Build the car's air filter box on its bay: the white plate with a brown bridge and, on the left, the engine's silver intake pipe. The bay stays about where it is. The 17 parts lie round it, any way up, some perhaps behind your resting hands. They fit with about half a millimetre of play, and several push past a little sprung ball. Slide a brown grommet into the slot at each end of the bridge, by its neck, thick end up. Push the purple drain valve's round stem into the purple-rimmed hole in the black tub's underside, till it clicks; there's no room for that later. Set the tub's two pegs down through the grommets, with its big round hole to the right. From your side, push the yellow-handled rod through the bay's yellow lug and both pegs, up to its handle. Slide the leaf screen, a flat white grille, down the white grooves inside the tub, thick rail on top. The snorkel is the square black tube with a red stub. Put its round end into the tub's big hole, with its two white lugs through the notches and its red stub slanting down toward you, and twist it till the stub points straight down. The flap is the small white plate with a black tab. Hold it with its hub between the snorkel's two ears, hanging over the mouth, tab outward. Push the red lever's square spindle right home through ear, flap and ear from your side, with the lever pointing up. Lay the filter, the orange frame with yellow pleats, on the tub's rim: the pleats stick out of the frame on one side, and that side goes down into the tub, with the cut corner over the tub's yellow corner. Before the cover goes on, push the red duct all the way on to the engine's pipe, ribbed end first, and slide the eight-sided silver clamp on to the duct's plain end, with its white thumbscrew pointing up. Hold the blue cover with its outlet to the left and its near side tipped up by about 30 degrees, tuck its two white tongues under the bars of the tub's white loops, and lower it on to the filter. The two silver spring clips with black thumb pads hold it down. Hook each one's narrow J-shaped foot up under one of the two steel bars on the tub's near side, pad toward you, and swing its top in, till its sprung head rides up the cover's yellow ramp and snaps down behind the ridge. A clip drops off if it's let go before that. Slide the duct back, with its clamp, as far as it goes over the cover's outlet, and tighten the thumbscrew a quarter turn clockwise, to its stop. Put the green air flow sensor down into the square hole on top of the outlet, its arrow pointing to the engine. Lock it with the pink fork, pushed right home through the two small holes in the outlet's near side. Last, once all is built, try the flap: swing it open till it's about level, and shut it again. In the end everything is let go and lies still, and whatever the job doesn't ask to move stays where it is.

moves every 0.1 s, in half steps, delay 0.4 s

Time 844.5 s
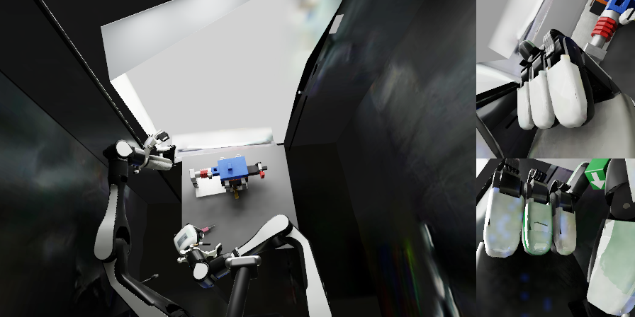C564 R451787292464590476553498415017 L428735383489554583558572461052

R540422573494520485490
R542426576494520485490
R542428576495520486490
R542430576496518488490
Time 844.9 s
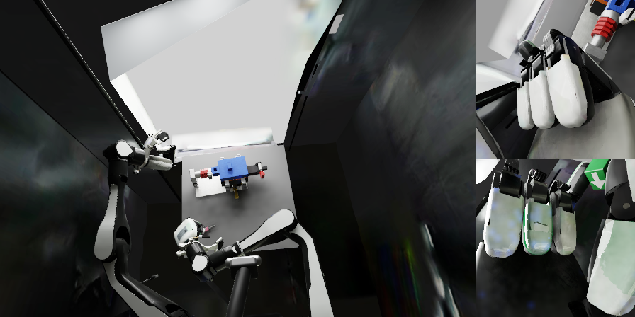C564 R455774299469592475550494414017 L428735383489554583558572461052

R540430575494518489490
R538430577497518492490
R536430578498516494490
R532432579499514496490
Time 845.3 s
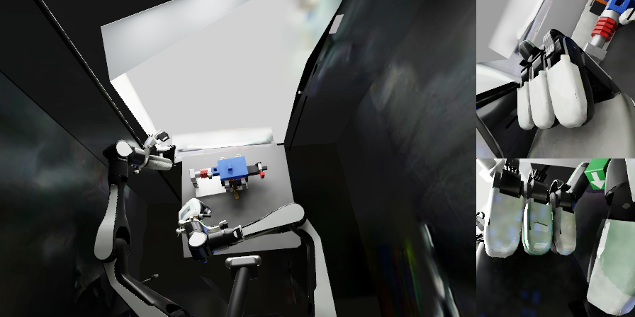C564 R463760312477594475539485409017 L428735383489554583558572461052

R528432579499514498490
R520432580501514502490
R515432579502512503490
R510438583506512508490
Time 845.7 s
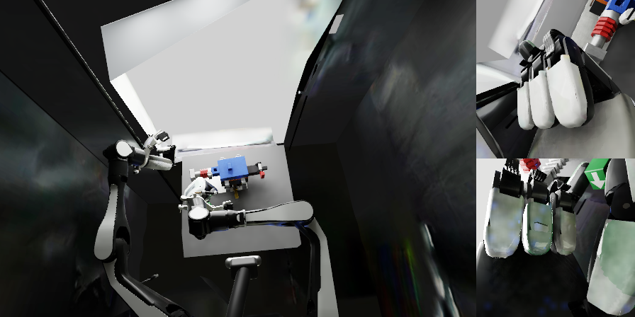C564 R469748325480595475531482407017 L428735383489554583558572461052

R504444588507512512490
R501474584509510516490
R500500580510510520490
R502514566509508518490
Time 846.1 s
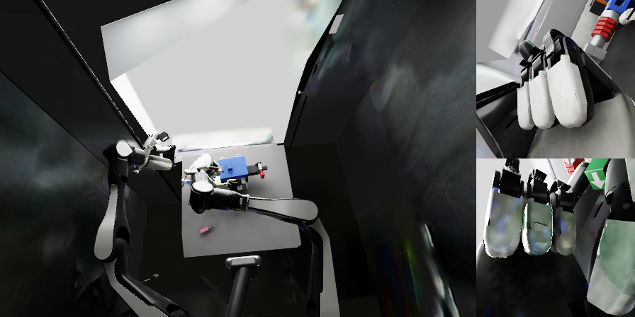C564 R474734343477595478523484404017 L428735383489554583558572461052

R505540546506506515490
R505554534508504514490
R504558525507502510490
R504540515
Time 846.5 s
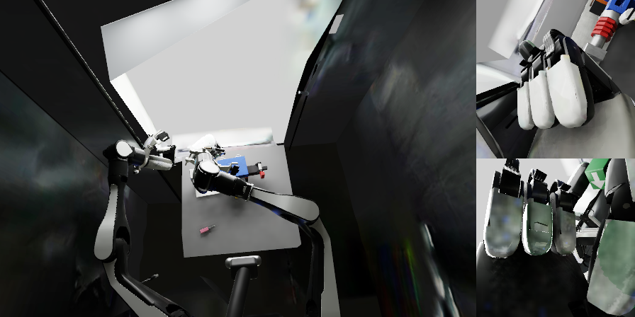C564 R473731357464592486519492402017 L428735383489554583558572461052

R504528509502500503490
R500524507
R502526506
R504528502
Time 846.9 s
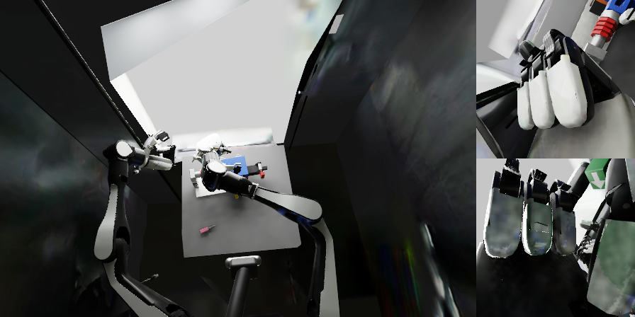C564 R474741362457590490517497401017 L428735383489554583558572461052

R502520503
R501516504
R501514504501500502490
R502516503
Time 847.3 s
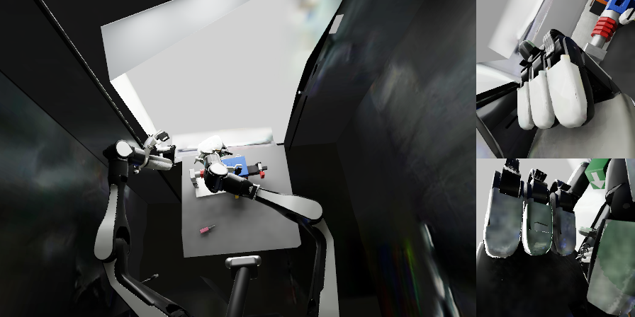C564 R473745363455589491517498401017 L428735383489554583558572461052

R502512503
R501506502
R498500501
hold
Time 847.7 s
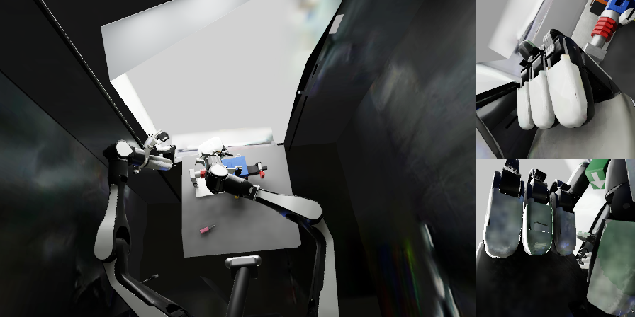C564 R473748364455589491517499401017 L428735383489554583558572461052

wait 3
R497504500
R495508496503500498490
R495510494
R495512494
R494510495503500500490
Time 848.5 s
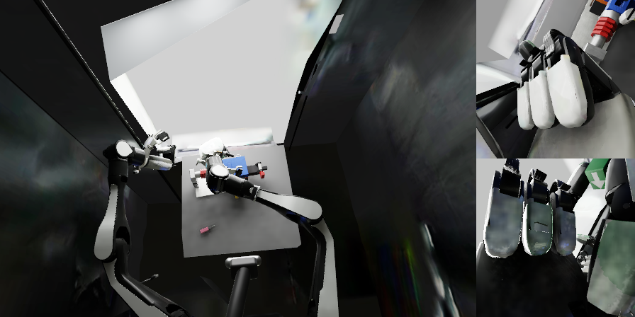C564 R474749364455589491516499401017 L428735383489554583558572461052

R497506500
R500502500
hold
hold
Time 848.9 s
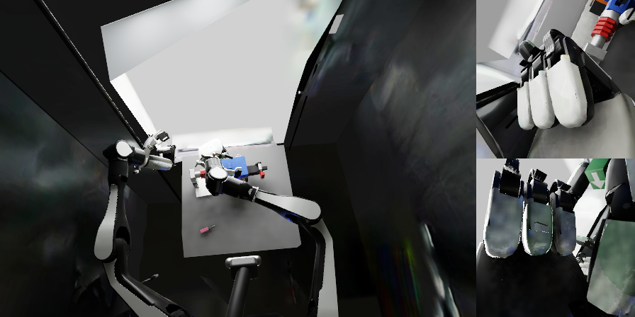C564 R473751364455589493516500401017 L428735383489554583558572461052

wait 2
R501502502500502497490
R501506502500504497490
R500510500
R499514498
R499516498
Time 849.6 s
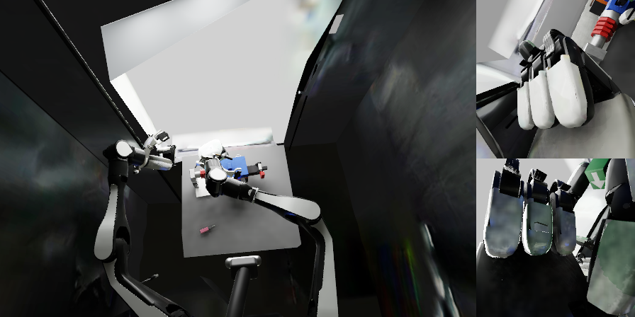C564 R473751364455589494516501401017 L428735383489554583558572461052

R499514498
R500508500
R500502500
hold
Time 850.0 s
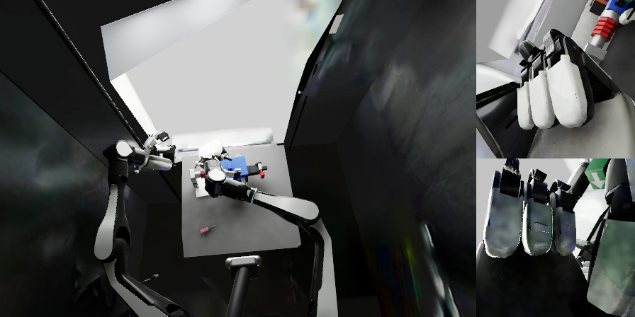C564 R473753364456590495514501401017 L428735383489554583558572461052

hold
hold
hold
R500508500500500500507
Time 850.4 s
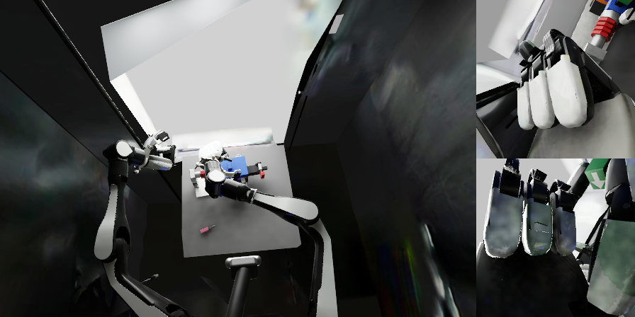C564 R473754364456590495514501401017 L428735383489554583558572461052

R500512500
R500514500
R500516500
R500516500
R500512500
R500508500
R500506500
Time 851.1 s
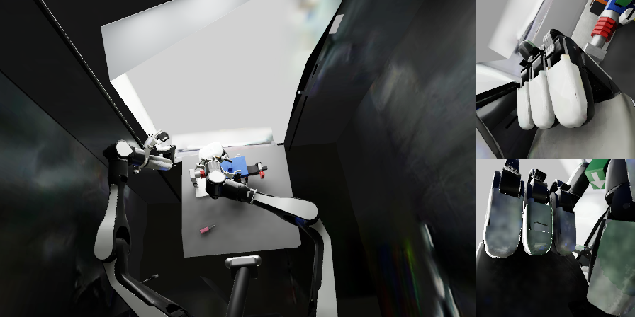C564 R473756364456590495514501401017 L428735383489554583558572461052

hold
R500500500
hold
hold
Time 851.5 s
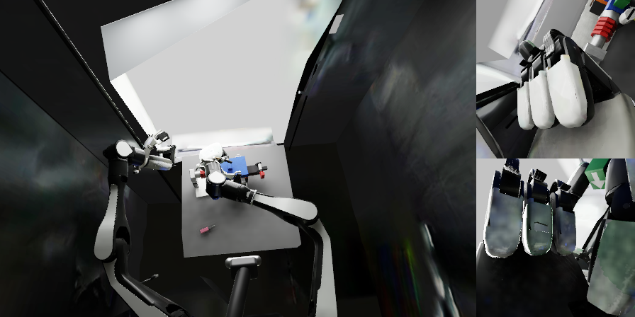C564 R473758364456590495514501401017 L428735383489554583558572461052

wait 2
R500500500500500500526
R500500500500500500526
R500500500500500500518
R500500500500500500512
R500500500500500500508
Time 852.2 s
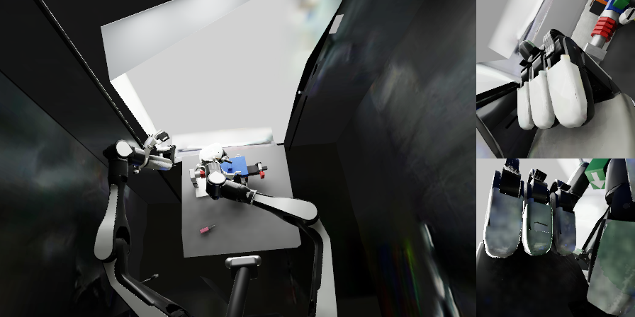C564 R473758364456590495514501401019 L428735383489554583558572461052

R500500500500500500506
R500500500500500500505
R500500500500500500505
R500500500500500500505
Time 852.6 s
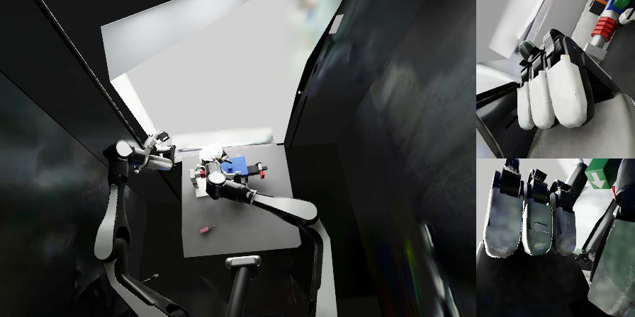C564 R473758364456590495514501401032 L428735383489554583558572461052

R508484501500500500505
R517466502
R520456503
R524454505
R517476502
R508494501
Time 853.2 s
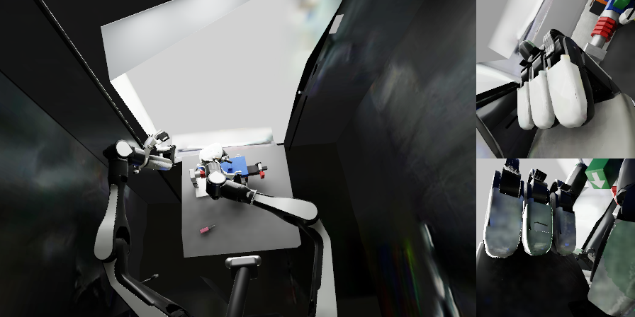C564 R473757364456590494515501401033 L428735383489554583558572461053

hold
hold
hold
hold
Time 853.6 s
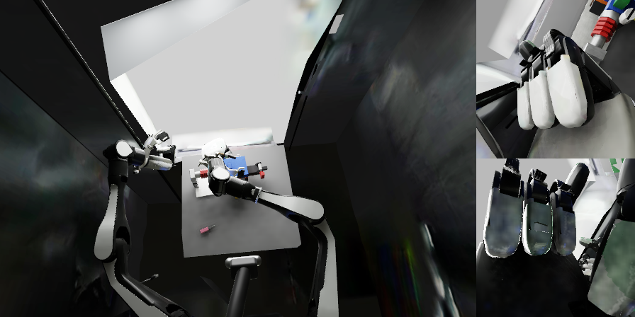C564 R476749365456590496514502401033 L428735383489554583558572461053

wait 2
R516490491509502508500 L503506480495490494500
R532480479519506516500 L506514458492482486500
R548492464525506516540 L514512452491482482500
R555508453525506516540 L502512456488476481500
R554526442522504516537 L499504468491476482500
R550532440522504513524 L503500475494478482500
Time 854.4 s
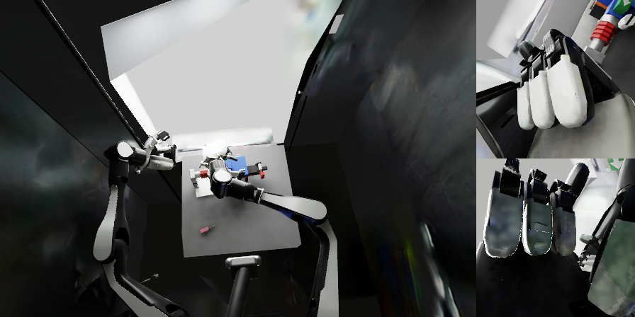C564 R477749363451587499513506401033 L429735382487556582562569463053

R539526455516504508516 L502500483495486486500
R536524455517504510510 L502500483495484486500
R537522449522504516507 L501500484490478483500
R531516461516502508506 L503498488493486488500
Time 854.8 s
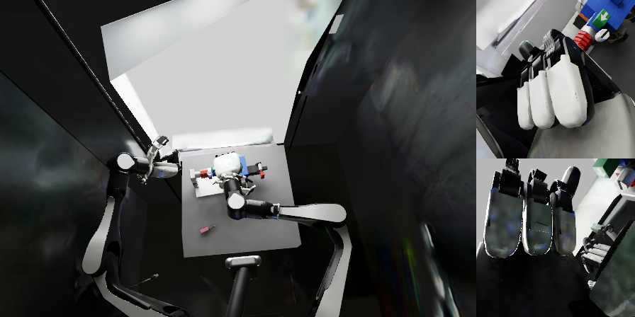C564 R485751352439577517506525403070 L431737375482565574578555471053

R518510481506502501505 L503496490495486486500
R503494500 L502498489491478482500
R500494503 L503494488490476477500
R498496501 L504490489490478477500
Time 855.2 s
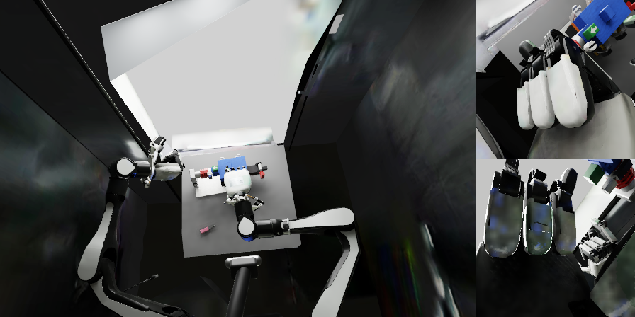C564 R492757343434570526501535406076 L431737372480571568586546477053

L503490490490476477462
R498496501 L503492490490476477462
L504492489490478477475
L503494490490478477491
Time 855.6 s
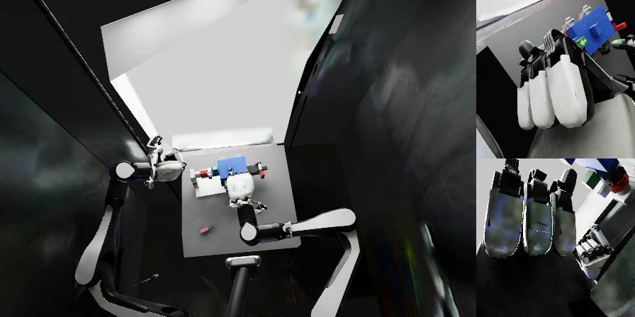C564 R492756343434570527500537407077 L432736370481579558594532488053

L502494493490476477500
L502496493488476477500
L503498490488478477500
L503500490489478478500
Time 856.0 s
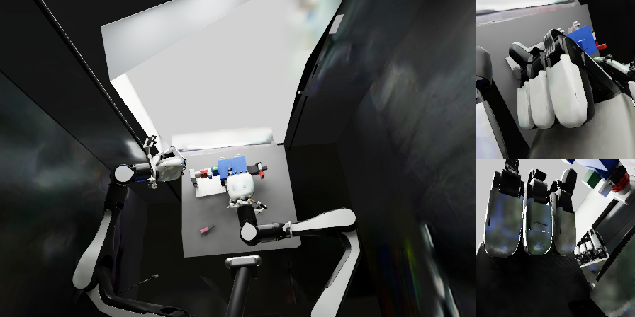C564 R492756343433569528500537407077 L433735369485586549599516503018

L503500490488478477500
L504500489488478477500
L503502488488478477500
L503502488488478477500
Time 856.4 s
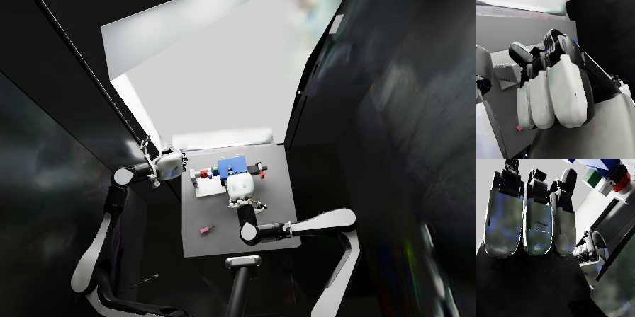C564 R492756343433569528500537407077 L433734367491591540599502517018

L505504486486478478500
L505504486486478478500
L506504485488478477500
L505506484488478477500
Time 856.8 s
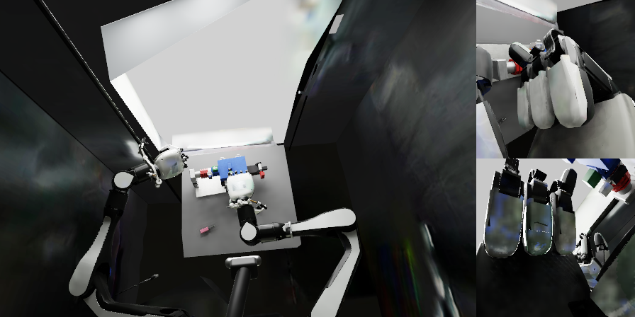C564 R492756343433569528500537407077 L434734366502595530594488532018

L504510479486478478500
L504512479486478478500
L508514477486478478500
L506514475486476478500
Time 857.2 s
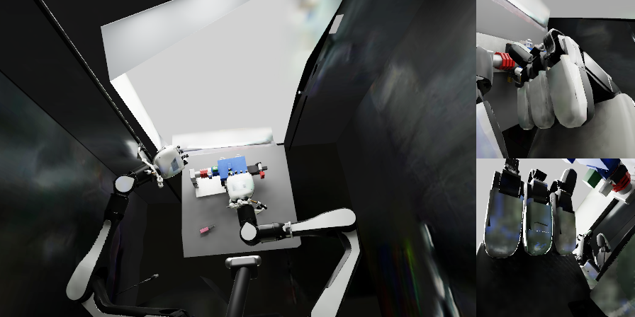C564 R492756343433569528500537407077 L436735363516597520583476550018

L508516471486476481500
L507518470486476481500
L510522467486478481500
L509524466486476481500
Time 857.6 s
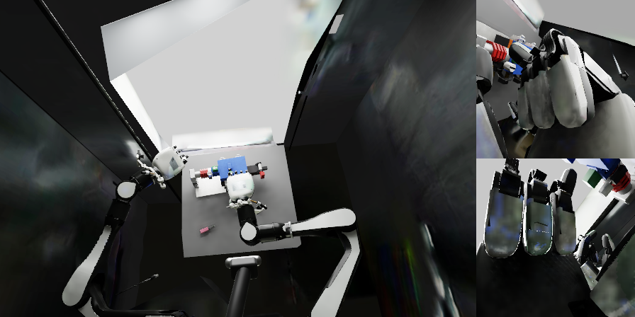C564 R492756343433569528500537407077 L438738359529595513569470565018

L511526462484476482500
L511528459484476482500
L512530456485476484500
L511534452484474485500
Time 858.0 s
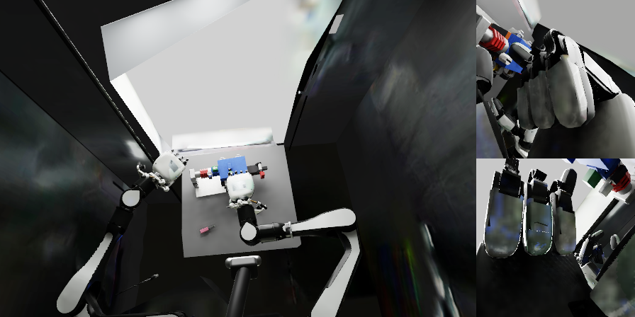C564 R492756343433569528500537407077 L440742353541591509552468579018

L514536449484474485500
L516538445482474486500
L519542443482474486500
L520544440482472486500
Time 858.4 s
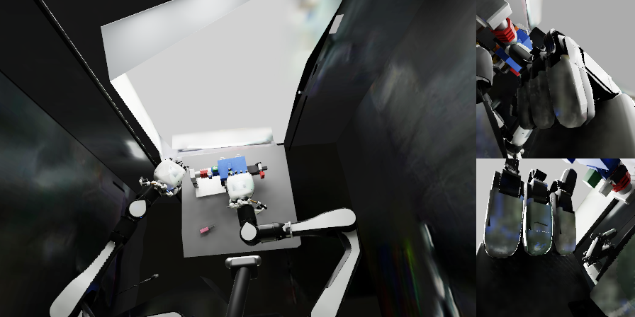C564 R492756343433569528500537407077 L442746346551586507536471589018

L521546439484474489500
L521548439486474491500
L515534456491484494500
L519534458490486493500
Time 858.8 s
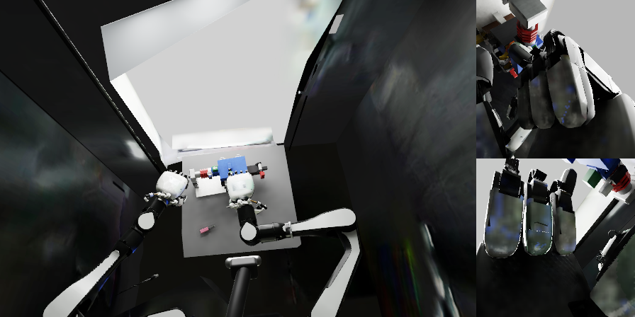C564 R492756343433569528500537407077 L446754337559580508515480597018

L523542455490482490500
L523540458491486492500
L525546451490486490500
L529550448489480486500
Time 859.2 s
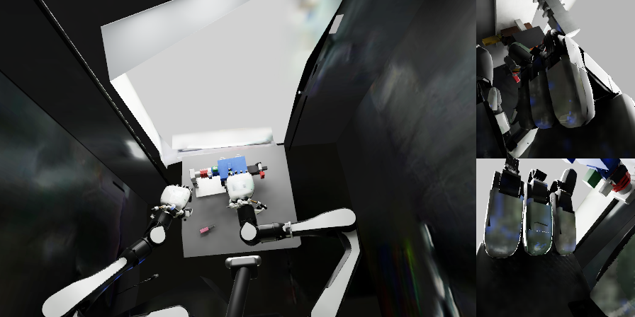C564 R492756343433569528500537407077 L449762327564576510498488599018

L519542458491484492500
L523540460493486490500
L520538467495484486500
L519540466494486489500
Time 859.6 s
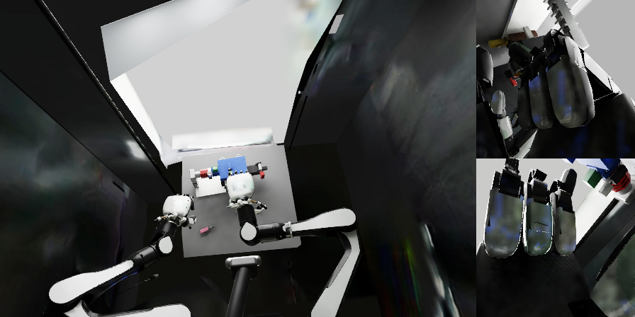C564 R492756343433569528500537407077 L452770319569570517481494598018

L516528475495492494500
L514524485497492492500
L510524490498492491500
L507524490498492494500
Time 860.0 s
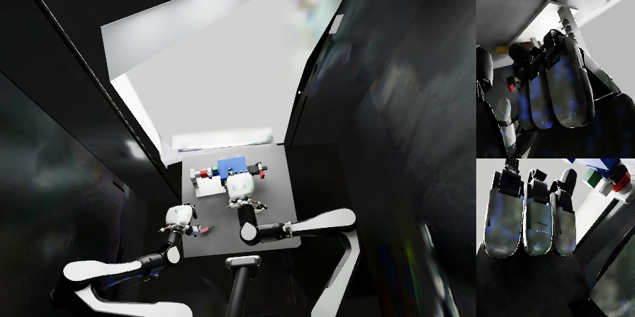C564 R492756343433569528500537407077 L455777313572566523470500595018

L506522491498494497500
L505518494499494496500
L505518494499494496500
L504518495499494496500
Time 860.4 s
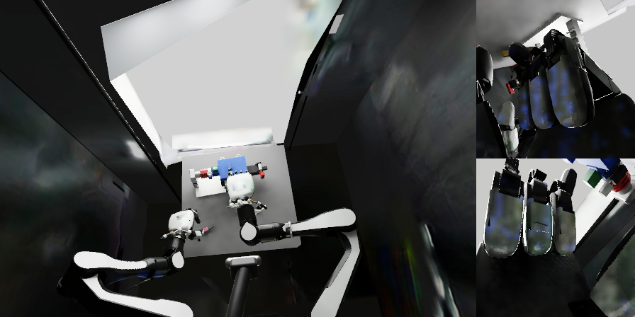C564 R492756343433569528500537407077 L458781310574562525465503594018

L504514495499494496500
L502508496
hold
hold
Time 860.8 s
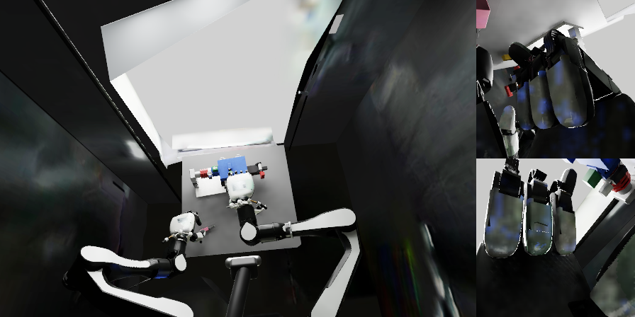C564 R492756343433569528500537407077 L458784310575560529462504592018

hold
hold
hold
L497514500497498500509
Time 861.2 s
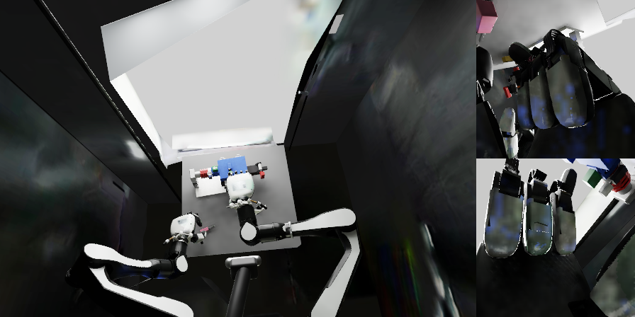C564 R492756343433569528500537407077 L459785309575559529460504592018

L496526498497496500509
L496528498497496500505
L500524497497498500505
L502520499
L500516500
L500516500
L500516500
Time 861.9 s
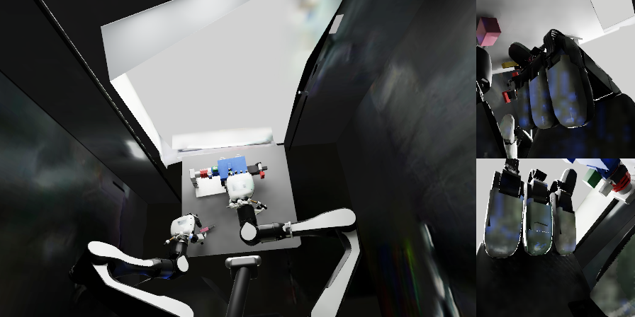C564 R492756343433569528500537407077 L458789309574560530458506591019

L502516499
L503510500
L501506502
L501504502
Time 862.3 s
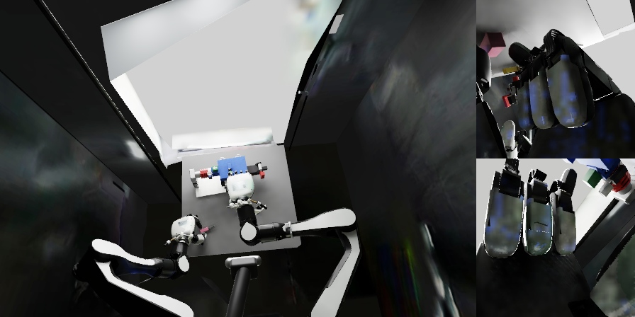C564 R492756343433569528500537407077 L458792309574560530458507590020

L500502500500500500478
L500500500500500500478
L500500500500500500489
L501498502500500500492
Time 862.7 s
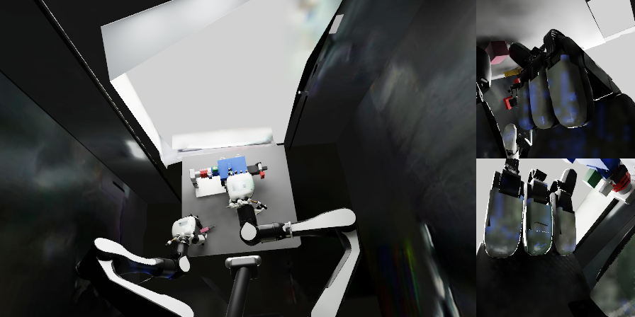C564 R492756343433569528500537407077 L458794309574560530458507590020

L501498502500500500492
L502498499500502500492
L500478500
L500456503
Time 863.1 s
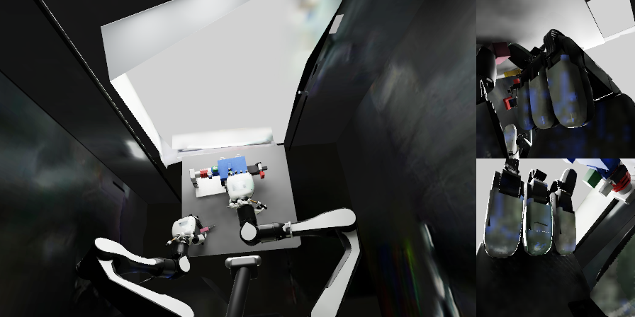C564 R492756343433569528500537407077 L458794309574560530457507590012

L504438509498496494492
L505430516496490488492
L506438515490486480492
L506448515488482474492
L502458516488480474492
L500464520489482476492
